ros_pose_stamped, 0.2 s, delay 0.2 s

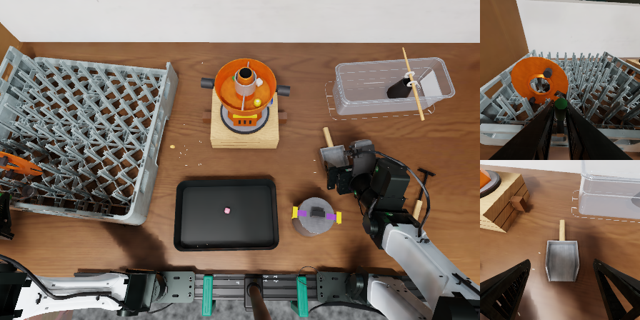R 313 -236 69, 77 16 -62, 20 -98 0, 89. L 198 592 139, 97 -9 -21, -9 -100 0, 14. Camera 64 35 789, 33 1 -94, 1 -100 0
right_pose: {position: {x: 0.3127, y: -0.2359, z: 0.0687}, orientation: {x: -0.895, y: -0.091, z: -0.434, w: 0.044}}
right_gripper: {position: 0.0892}
left_pose: {position: {x: 0.1981, y: 0.5923, z: 0.1394}, orientation: {x: 0.776, y: -0.035, z: 0.629, w: 0.032}}
left_gripper: {position: 0.0140}

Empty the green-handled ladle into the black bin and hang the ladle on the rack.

right_pose: {position: {x: 0.3128, y: -0.2359, z: 0.0688}, orientation: {x: -0.895, y: -0.090, z: -0.434, w: 0.044}}
right_gripper: {position: 0.0899}
left_pose: {position: {x: 0.1948, y: 0.5930, z: 0.1444}, orientation: {x: 0.792, y: -0.039, z: 0.609, w: 0.028}}
left_gripper: {position: 0.0000}
